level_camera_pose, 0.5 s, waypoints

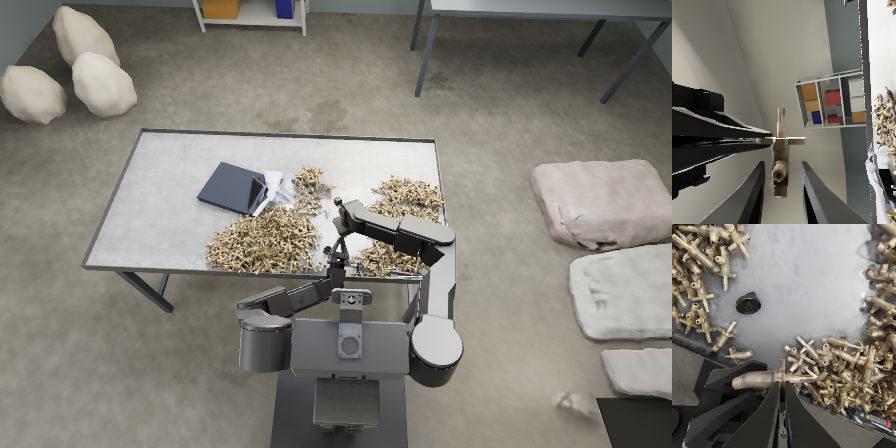R 50 1199 682, -8 100 4, 90 6 42, 4. L 30 1225 663, 14 -32 94, -22 91 34, 25. Camera 1373, 1 86 52, 100 -1 0
R512800421492600504590506542004 L507806416514468594478591534025

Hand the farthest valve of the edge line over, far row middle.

R513800421492600503591506542000 L507806416513467594478591535000
